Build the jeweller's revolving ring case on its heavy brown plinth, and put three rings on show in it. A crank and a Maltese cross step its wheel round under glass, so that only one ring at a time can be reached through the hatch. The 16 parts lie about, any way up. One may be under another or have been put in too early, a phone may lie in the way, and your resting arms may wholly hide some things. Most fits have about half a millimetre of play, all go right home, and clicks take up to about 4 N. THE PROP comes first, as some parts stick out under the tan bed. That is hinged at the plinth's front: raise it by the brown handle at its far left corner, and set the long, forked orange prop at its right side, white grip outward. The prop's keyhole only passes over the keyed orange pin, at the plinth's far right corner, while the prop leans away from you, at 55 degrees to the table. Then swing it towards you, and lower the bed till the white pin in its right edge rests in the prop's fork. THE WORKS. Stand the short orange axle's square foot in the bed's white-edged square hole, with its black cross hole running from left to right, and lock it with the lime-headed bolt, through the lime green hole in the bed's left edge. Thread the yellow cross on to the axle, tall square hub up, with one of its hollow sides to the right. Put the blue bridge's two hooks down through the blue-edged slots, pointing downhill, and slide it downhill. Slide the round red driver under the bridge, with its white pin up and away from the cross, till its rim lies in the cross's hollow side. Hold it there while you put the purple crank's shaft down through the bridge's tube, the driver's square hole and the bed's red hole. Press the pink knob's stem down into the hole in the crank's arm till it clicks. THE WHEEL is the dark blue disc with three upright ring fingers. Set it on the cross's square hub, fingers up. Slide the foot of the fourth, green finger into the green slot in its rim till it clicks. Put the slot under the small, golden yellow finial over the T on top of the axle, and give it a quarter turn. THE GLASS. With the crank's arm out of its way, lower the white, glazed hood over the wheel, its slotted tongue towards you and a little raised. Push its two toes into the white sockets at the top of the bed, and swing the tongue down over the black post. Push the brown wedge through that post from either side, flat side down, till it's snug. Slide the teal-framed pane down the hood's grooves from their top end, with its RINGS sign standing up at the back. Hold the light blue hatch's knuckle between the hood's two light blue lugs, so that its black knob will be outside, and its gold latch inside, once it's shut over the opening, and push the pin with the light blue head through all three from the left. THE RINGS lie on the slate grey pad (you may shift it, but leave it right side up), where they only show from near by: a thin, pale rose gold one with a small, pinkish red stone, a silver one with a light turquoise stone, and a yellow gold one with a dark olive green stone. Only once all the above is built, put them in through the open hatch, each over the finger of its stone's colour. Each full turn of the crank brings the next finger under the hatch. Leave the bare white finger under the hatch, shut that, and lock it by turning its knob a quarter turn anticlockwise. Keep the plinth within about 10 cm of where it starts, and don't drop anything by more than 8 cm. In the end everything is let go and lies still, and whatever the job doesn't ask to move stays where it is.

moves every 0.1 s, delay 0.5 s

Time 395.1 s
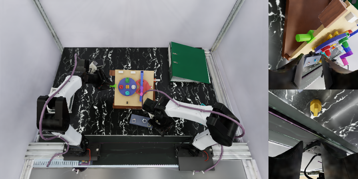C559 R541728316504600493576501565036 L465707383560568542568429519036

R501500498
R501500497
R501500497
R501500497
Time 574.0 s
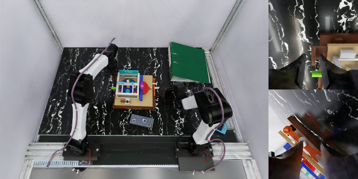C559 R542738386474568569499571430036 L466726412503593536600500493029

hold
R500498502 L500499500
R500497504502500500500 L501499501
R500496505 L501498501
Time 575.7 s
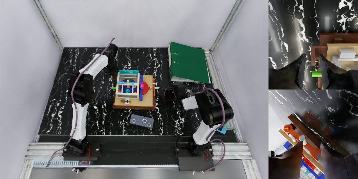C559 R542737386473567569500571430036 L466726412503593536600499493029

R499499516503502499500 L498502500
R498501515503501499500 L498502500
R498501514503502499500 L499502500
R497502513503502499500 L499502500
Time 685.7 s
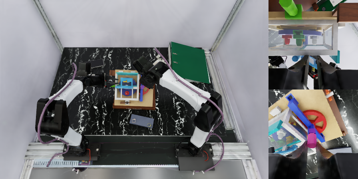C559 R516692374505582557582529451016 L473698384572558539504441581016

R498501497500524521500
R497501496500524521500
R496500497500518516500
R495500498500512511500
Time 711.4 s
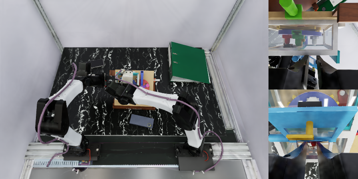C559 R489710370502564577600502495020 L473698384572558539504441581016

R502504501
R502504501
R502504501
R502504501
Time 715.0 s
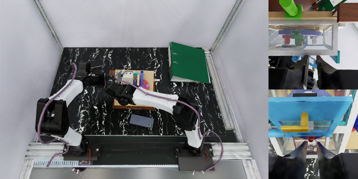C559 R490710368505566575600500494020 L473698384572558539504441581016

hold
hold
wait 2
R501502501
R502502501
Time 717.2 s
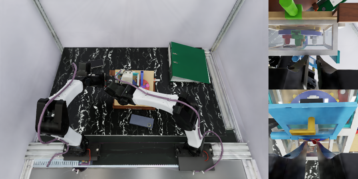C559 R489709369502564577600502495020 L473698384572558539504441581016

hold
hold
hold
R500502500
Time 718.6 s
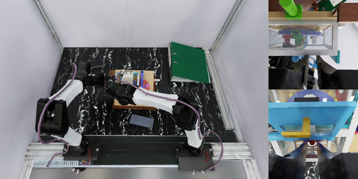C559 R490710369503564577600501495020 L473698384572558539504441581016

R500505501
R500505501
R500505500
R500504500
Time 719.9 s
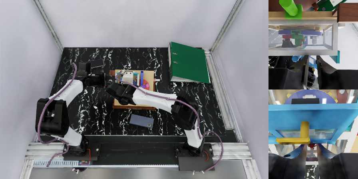C559 R490712370504564577600500494020 L473698384572558539504441581016

hold
hold
R499499498
R499498498500500500500
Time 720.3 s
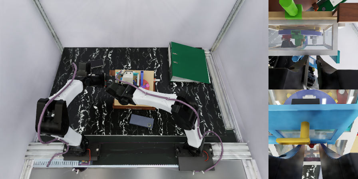C559 R490712370504564577600500495029 L473698384572558539504441581016

R499497497
R499496496
R499495496
R499494495
R499493494
R499491492
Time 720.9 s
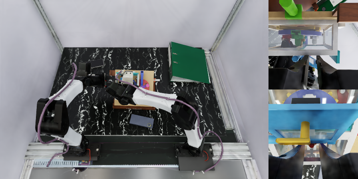C559 R490712370504565576600500495029 L473698384572558539504441581016

R498490492
R497488491
R497483489
R497478486
R500470481501498499500
R503462478500496498500
R514457479499491494500
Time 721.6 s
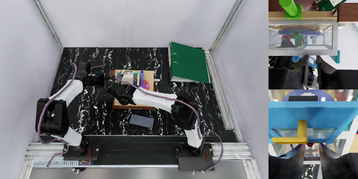C559 R491712370505565576600499495029 L473698384572558539504441581016

R524453483498487490500
R531454486497482487500
R536461488496480484500
R538470492495479481508
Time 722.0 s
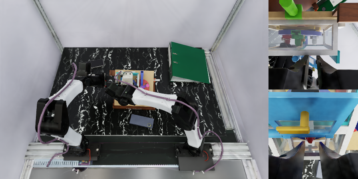C559 R491711367505566575600497496029 L473698384572558539504441581016

R540478496494479479508
R536483498493478478507
R534484498493477479500
R530484499493477480500
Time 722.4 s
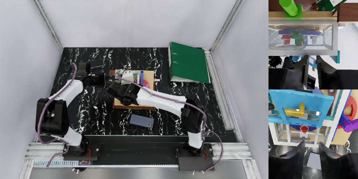C559 R495701363502567574599489508028 L473698384572558539504441581016

R527483500493477480500
R519486498495482486500
R516486499495482486500
R512484501495482488500
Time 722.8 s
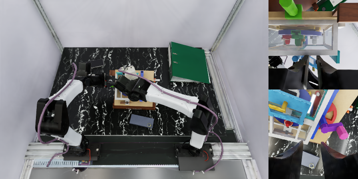C559 R505695364501571571593473526036 L473698384572558539504441581016

R510483501497485490500
R509483503497485490500
R507485503497485490500
R506487503496486491500
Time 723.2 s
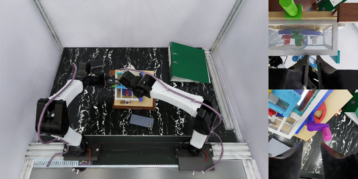C559 R512693365501575566580460544036 L473698384572558539504441581016

R505490504496485489500
R504494504495484487500
R503498503495484487500
R501501503495485487500
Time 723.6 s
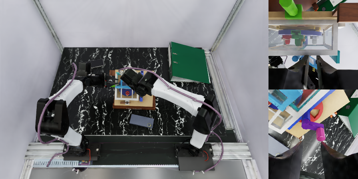C559 R515692366501578563568453557036 L473698384572558539504441581016

R501500502496490491500
R500498501498493495500
R499496500499497498500
R500495499
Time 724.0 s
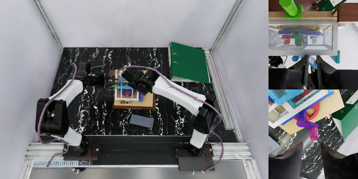C559 R517690368501579561554449566036 L473698384572558539504441581016

R500496499
R500496499
R499496499
R499496500
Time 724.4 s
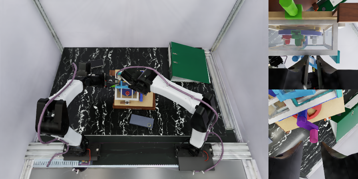C559 R517691369502581558543447573036 L473698384572558539504441581016

R499498500
hold
hold
hold
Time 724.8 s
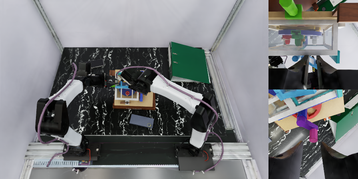C559 R518690369502581558542447574036 L473698384572558539504441581016

hold
R499502502
R499502502
R499502503
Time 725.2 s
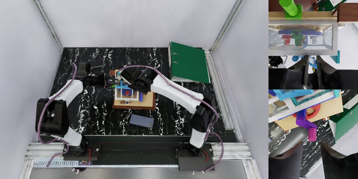C559 R517690369502581558542447574036 L473698384572558539504441581016

R499503504
R500504506
R499505507
R499507507
R498509508
R497511508
R497512508
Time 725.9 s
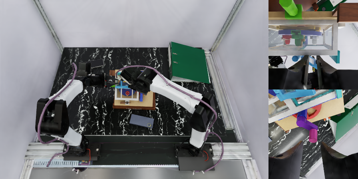C559 R518691369503582557542447574036 L473698384572558539504441581016

R497513508
R497510506
R498508505
R498505503
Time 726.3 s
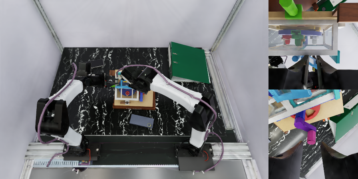C559 R518691371503582557542447574036 L473698384572558539504441581016

R498505503
R498505502500499501474
R499504502500499501474
R499504502500500500480
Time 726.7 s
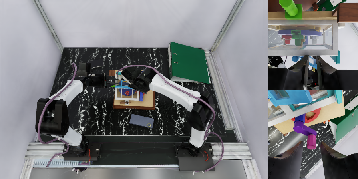C559 R518693372503582557542447574036 L473698384572558539504441581016

R499502501501500501494
R499502501501500501494
R498502501501500501494
R498501502500500501504
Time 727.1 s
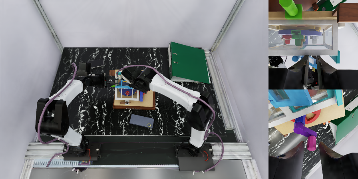C559 R518694372502582557542447574024 L473698384572558539504441581016

R498501502
R498501502
R498501502500500501490
R498501502
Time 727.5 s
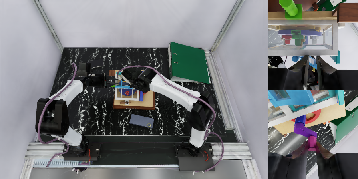C559 R518694372503582557541447574017 L473698384572558539504441581016

R498501501500500501504
R498501501
R498501501
R498501501
R498501501500500501490
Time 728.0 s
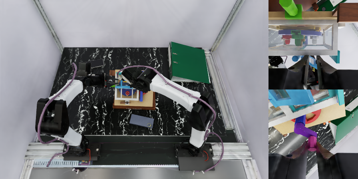C559 R518694372502582557541447574017 L473698384572558539504441581016

R498501501500500501504
R498501501
R498501501
R500502499500505505490
R501502497500510508490
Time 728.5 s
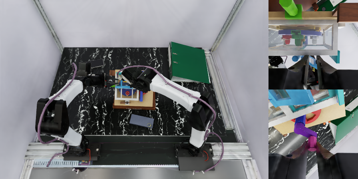C559 R518694372502582557541447574017 L473698384572558539504441581016

R502504495501517513504
R502505493500521516500
R502506492500524517500
R501506491500525518500
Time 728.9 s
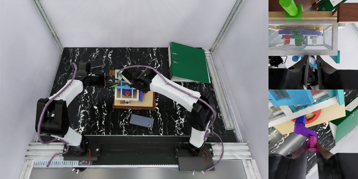C559 R518694372502582557541447574017 L473698384572558539504441581016

R501506491500526518500
R500507490500526519500
R499506491500526519500
R499506491500526519500
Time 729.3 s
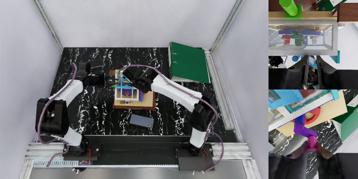C559 R518695372502581558554450568017 L473698384572558539504441581016

R498506491499526519500
R497506491499526519500
R496506491499526519500
R496506491500526519500
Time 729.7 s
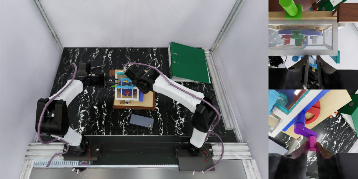C559 R519696370503581558574459553017 L473698384572558539504441581016

R495506491500526519500
R494506492500526519500
R494505493500526518500
R494505493500526518500
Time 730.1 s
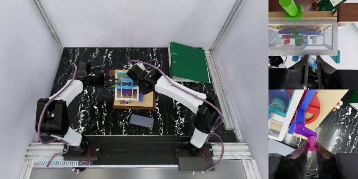C559 R519697368503581558590472535017 L473698384572558539504441581016

R493504493501526518500
R493504493501526518500
R493504494501526518500
R492504494501525517500
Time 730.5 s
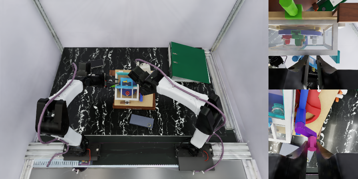C559 R518699366503582557598487513017 L473698384572558539504441581016

R492504494501525517500
R492504494501525516500
R493504495501526516500
R493503495501526516500
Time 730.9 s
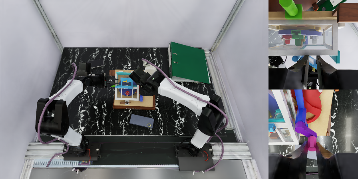C559 R516700364502582557600504491016 L473698384572558539504441581016

R493503496501526516500
R493503496501526515500
R494503496501525515500
R494503496501525515500
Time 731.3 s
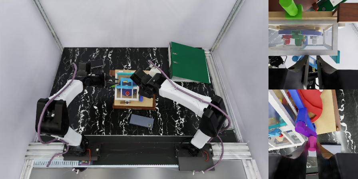C559 R514701363501583556593520469017 L473698384572558539504441581016

R496502497501526514500
R496502497501526514500
R499502497501519509500
R502502496501513504500
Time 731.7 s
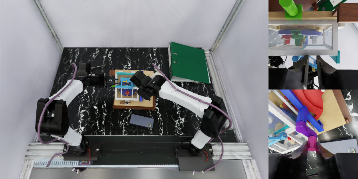C559 R511701362500583556579534449017 L473698384572558539504441581016

R505502496501507499500
R507503495501504497500
R508503495501502496518
R508503495501502495518
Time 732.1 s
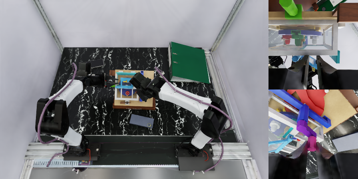C559 R508701363499583556559546434017 L473698384572558539504441581016

R508502495500501495515
R506497497501501496500
R506497497500500497500
R504496497
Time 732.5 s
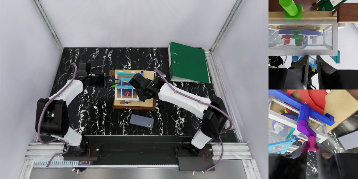C559 R507701363498583556552549430017 L473698384572558539504441581016

R502496498
R500495499500482487500
R499495500499463475500
R498495500499447464500
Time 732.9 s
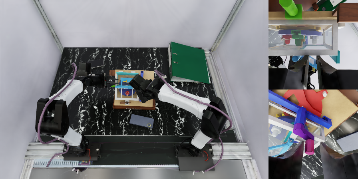C559 R508703363502582557551548429033 L473698384572558539504441581016

R499501500499438457500
R503505498498434453500
R503504498498432451500
R503502499498431451500
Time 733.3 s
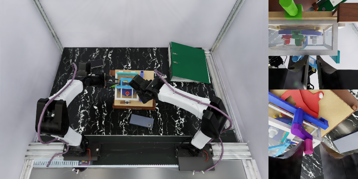C559 R510702362504582557558544431033 L473698384572558539504441581016

R503500501498430451500
R504500501498430451500
R504499503498430451500
R503498504499430452500
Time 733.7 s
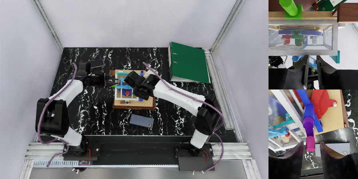C559 R509702362503582557595515473033 L473698384572558539504441581016

R502498505499430452500
R500498505499431453500
R500500506499431452500
R500503505498431451500
